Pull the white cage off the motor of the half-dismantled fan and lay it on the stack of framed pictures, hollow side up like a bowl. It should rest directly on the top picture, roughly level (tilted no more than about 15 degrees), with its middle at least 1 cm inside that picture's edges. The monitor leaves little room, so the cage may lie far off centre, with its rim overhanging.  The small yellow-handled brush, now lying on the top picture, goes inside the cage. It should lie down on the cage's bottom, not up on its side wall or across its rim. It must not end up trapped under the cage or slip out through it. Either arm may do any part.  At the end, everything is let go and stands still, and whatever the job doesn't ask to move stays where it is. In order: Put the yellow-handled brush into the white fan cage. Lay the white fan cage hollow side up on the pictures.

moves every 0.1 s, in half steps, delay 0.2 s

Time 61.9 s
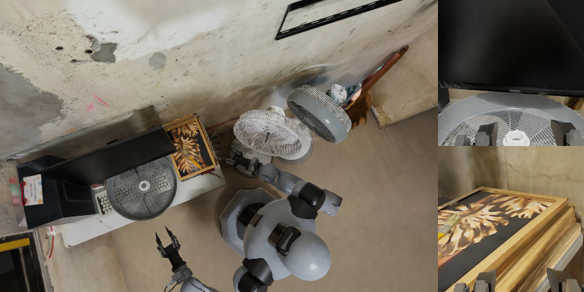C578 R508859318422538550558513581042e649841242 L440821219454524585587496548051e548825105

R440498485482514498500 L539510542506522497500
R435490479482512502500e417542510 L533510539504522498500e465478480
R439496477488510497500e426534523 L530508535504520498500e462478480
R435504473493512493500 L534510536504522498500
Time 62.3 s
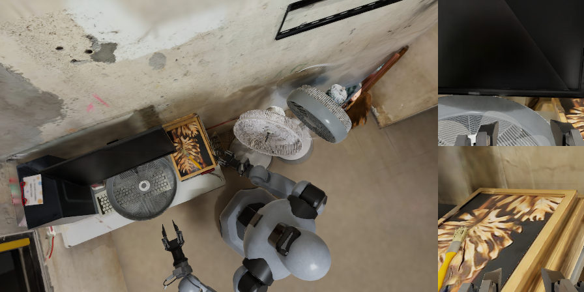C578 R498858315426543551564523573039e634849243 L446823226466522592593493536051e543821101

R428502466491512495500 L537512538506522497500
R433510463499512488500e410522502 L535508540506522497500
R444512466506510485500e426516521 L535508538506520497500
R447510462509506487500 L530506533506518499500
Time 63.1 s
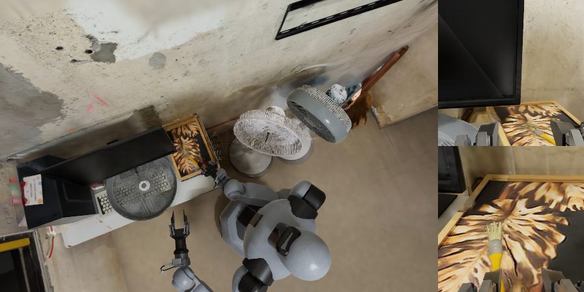C578 R479861306443553563578511562039e607856247 L458826239492516598599490510051e530820100

R486506487505502493500 L514502515502510500500
R489504489505502493500e482502534 L512502513502508500500
R489504489504500496500e483500542 L512502513502506500500
R489504495506500495500 L511504511502506500500
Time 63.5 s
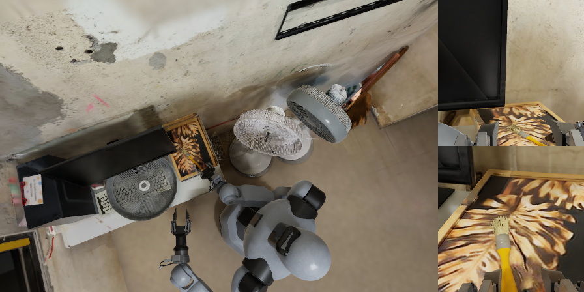C578 R476862303446553566579504561039e602857251 L461826242498515599599490504051e526820101

R491504493506502495500 L511502511502506500500
R493504493e484498534 L507502509
R495502494e490498537 L504502504
R496498502 L500502502
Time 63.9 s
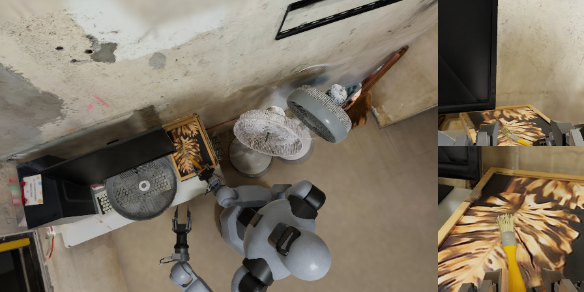C578 R475863301448553567580501561039e600857255 L463826244501513599599489500051e524821102

hold
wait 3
R496502504
R493504509
R493504509e489496544
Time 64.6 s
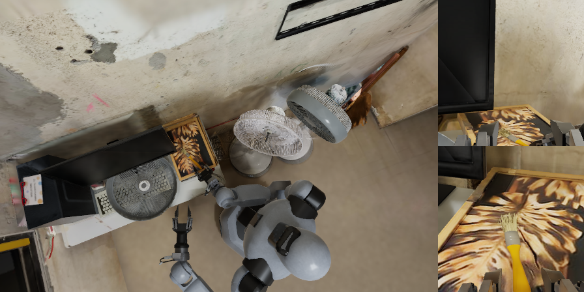C578 R474863302448552568579500561039e599856260 L464826245501513599599489500051e524821102

R493506509e488494556
R491502511
R493504507
R495506507e489492544
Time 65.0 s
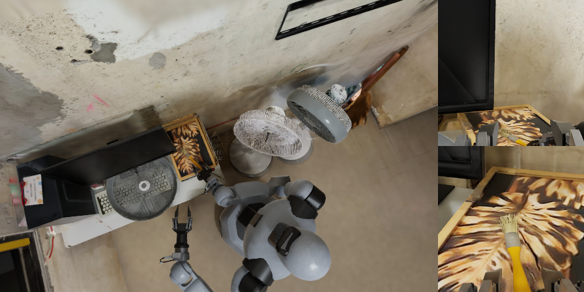C578 R473864303448552568579500561039e597856267 L464826245501513599599489500051e524821102

R493508509500500498500e486488556
R493502511
R493506505
R496512504
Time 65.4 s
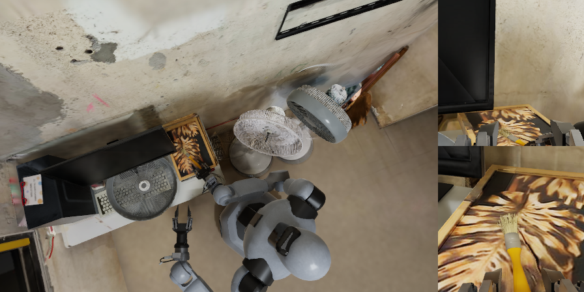C578 R471865305448552568579500561039e596854273 L464826245501513599599489500051e524821102

R496510504e496492533
R498508502e496490537
R498506504
R500512500
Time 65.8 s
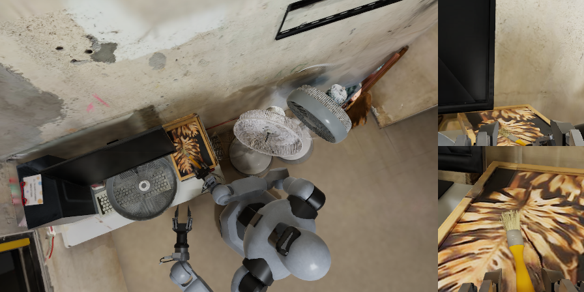C578 R471867305449553568580500561039e595853276 L464826245501513599599489500051e524821102

R502512502
R500500500
hold
hold
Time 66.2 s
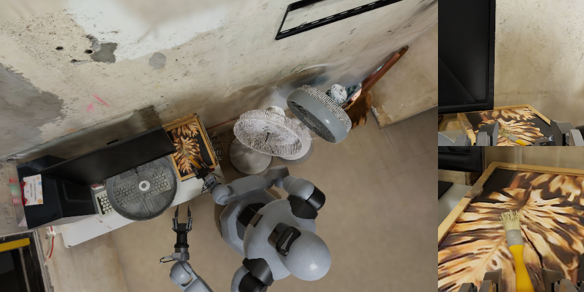C578 R471868306448552568579500561039e595853278 L464826245501513599599489500051e524821102

hold
R500502500500500500462
R500502500500500500462
R500502500500500500473
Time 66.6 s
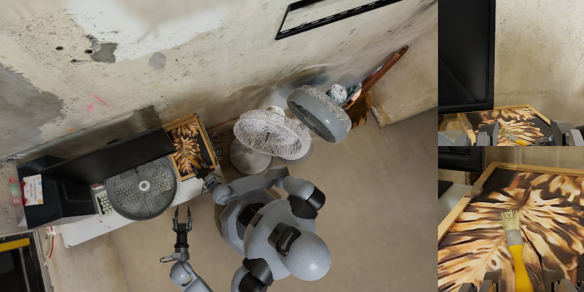C578 R471868306448552568579499561028e595853278 L464826245501513599599489500051e524821102

R500500500500500500488
R500500500500500500488
R500500500500500502488
hold
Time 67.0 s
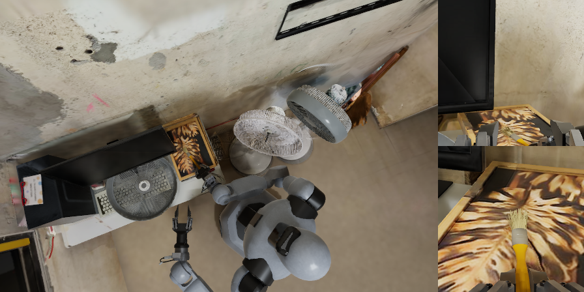C578 R471868306449552568579499561013e595853278 L464826245501513599599489500051e524821102

hold
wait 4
R508484503493502507490 L511502511500504500500
R517468506487504514490 L523504524502508500500
R527458509486506520490 L537506540504512498500
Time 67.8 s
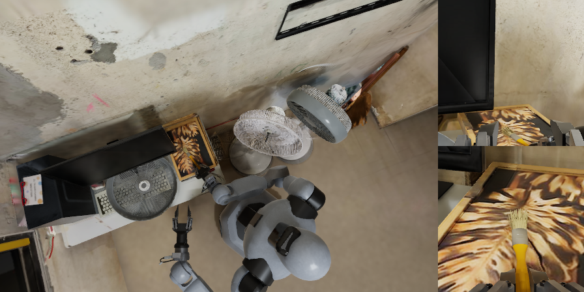C578 R471868305448553567580502561014e597853278 L464827245502514599599490499051e523821103

R535462506484504522490 L546508551504514498500
R535470504484502520490 L544506549502512500500
R545472505486502520490 L542504550504512500500
R557474502484500522490 L546504553504514498500
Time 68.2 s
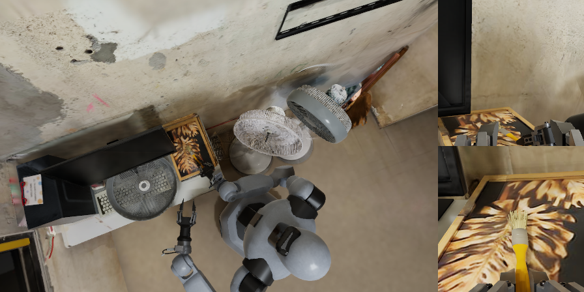C578 R477861307442552563580520557014e607852279 L472828254510512599599489491051e518824106

R557478502486500520490 L544506549504512498500
R561484501490498515490 L540506550504512500500
R566492496490496515490 L540506552504512500500
R574496498490496515490e618454497 L542504554504512498500
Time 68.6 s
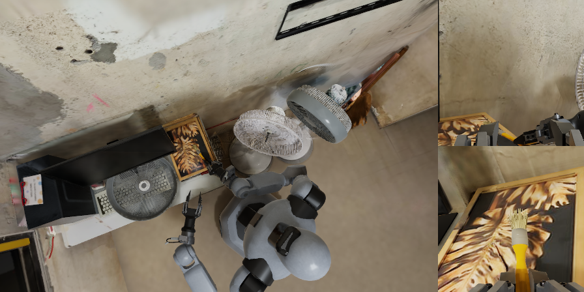C578 R488857307435549558575536555014e624849280 L480830264519509598598489482051e513829112

R574502494493494511490e616444497 L544504553504514498500
R576508491495494507490 L542506554504514498500
R574512492497492506490 L540506554504512498500
R572514492498492504490 L540506554504512498500
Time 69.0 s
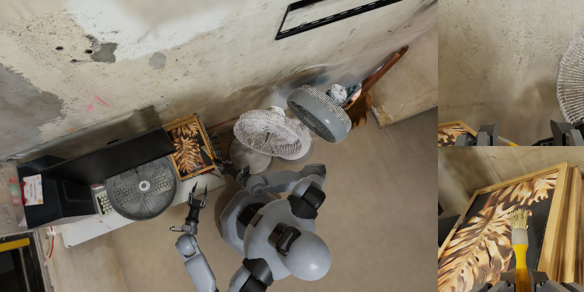C578 R503857306428546552569545556014e646838281 L489831275528507596596489473051e509835121

R573520490498492502490 L542504554504514500500
R571520488498490502490 L540506554502514500500
R571524488502490500490 L539506556502512498500
R569526488504490498490e554406514 L539504556504512498500
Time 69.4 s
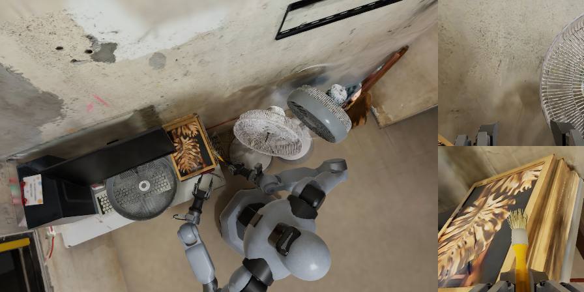C578 R517860303423543547564549560014e664820285 L497832286536505593593489465051e506840132

R569528486502490498490e544410513 L540504554504514498500
R569530488504492498490 L539506556504510498500
R569534486506492495490 L535506556502506500500
R569534484505490493490 L537506556
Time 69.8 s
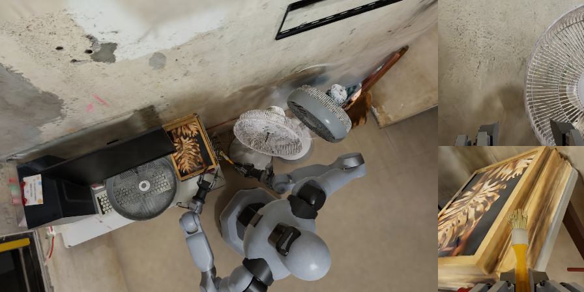C578 R530864300420542542559547566014e673801289 L504833297543502590590489457051e504844143

R566536482505490493490 L535502556
R564536483507490493490 L539504556
R564538483507492493490e516462484 L537504556
R562538481509492493490e522474465 L537506556
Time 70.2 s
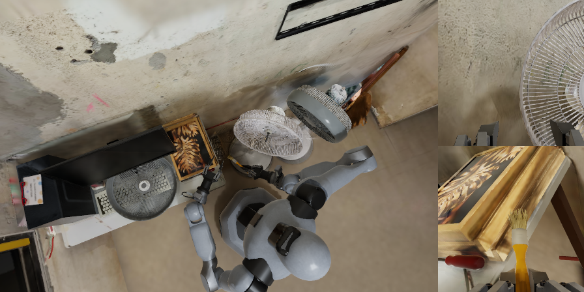C578 R543871296418543538556542572014e676788292 L511834308544502590589489456051e505848154

R566542482509494493490 L535504558
R564540481507494493490 L535504556
R562542477507496491490e524490447 L535504556
R557544473509496491490e530498428 L535506558e490498550
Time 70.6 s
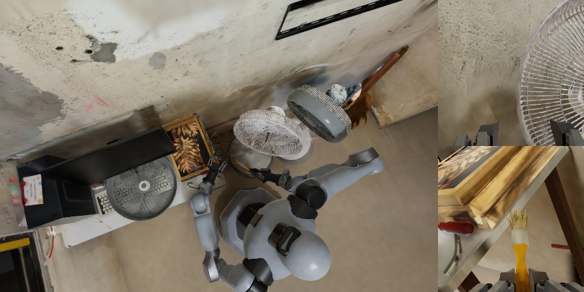C578 R555878292418544536552535577014e680783288 L518835320544502590589489456051e506850164

R556542481509498491490 L532506555e483494546
R535526490505498493490 L522504534
R529522487504500496490e514502448 L517502526
R525520487506502495490e519506433 L515500528
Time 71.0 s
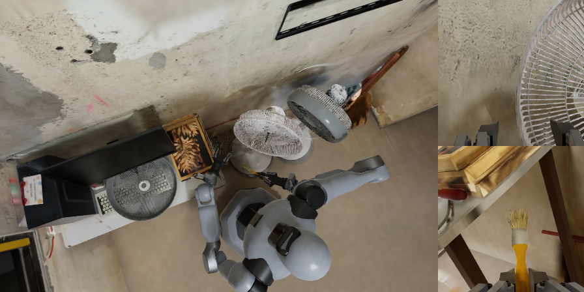C578 R565885287419546535551528581014e683782278 L524837330545502590589489456051e505850173

R529524491503504494490 L517500528e479490525
R519518494504502496490 L515500522e470486518
R517516492e507504459 L510504517
R515512494502502498490e509502453 L510502513
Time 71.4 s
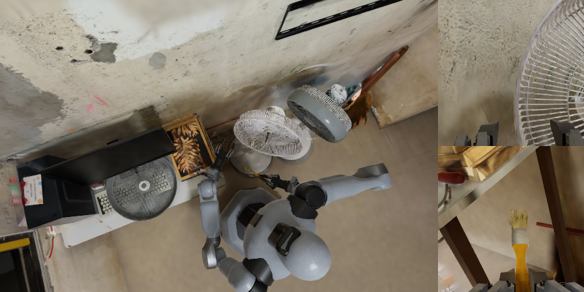C578 R569888284420548537552524582014e685782270 L526837335544502590589489456051e504849177

R514510498504502496490 L508498513
R512510497 L508498513e477488513
R512510497 L508498513e473486511
R512510497502502498490e504502465 L509502511
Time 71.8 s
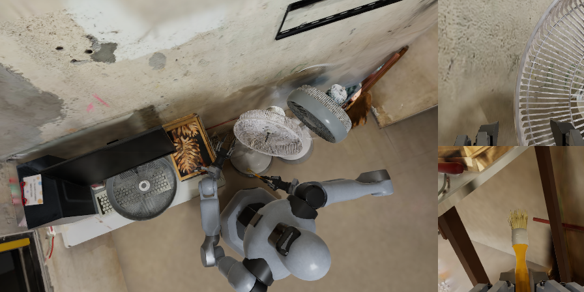C578 R571890282421548538553522582014e686782264 L527837338544502590589489456051e501848179

R506506497e502502468 L507502505
R504502504 L504498502
R500502504
hold
